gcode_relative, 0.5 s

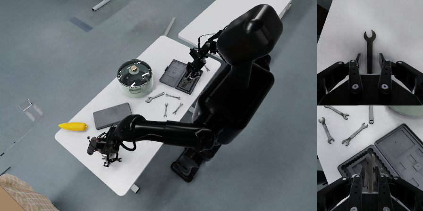R 349 -241 87, 20 49 -85, 92 -38 0, 24. L 354 483 19, 12 8 -99, 53 -85 0, 43. Camera -53 507 1113, 34 -37 -86, -75 -66 -1

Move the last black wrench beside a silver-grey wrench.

T1 G91 G1 X0.0 Y0.0 Z0.0 A0.0 B0.0 C0.0 S24.8
T2 G91 G1 X-0.4 Y0.6 Z-1.8 A0.1 B0.1 C0.1 S0.0
